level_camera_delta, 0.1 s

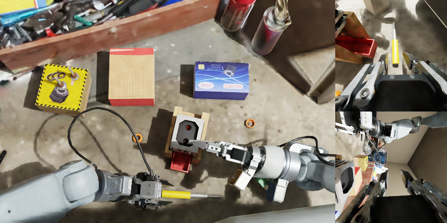R 64 940 175, -95 -23 20, 17 -94 -28, 34. L 7 1153 76, 71 70 -3, -5 0 -100, 42. Camera 1177, 0 97 26, 100 0 0

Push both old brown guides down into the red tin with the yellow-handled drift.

R500500500500500500501 L504506499500500500501
